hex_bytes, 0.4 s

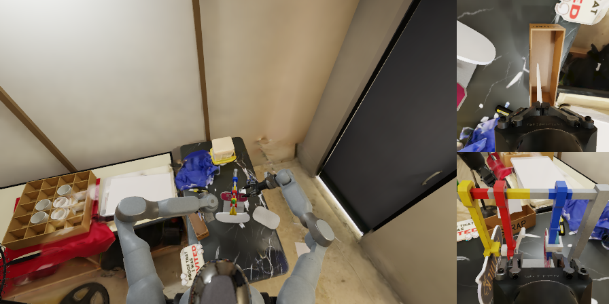R 105 1147 671, -77 64 5, 6 0 100, 51. L -173 1187 573, -25 91 33, -88 -7 -48, 2. Camera 1398, 1 75 66, 100 -1 0

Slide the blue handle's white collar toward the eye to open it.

8109A185580080080081D8FB7FB9627BF7D7847FFF
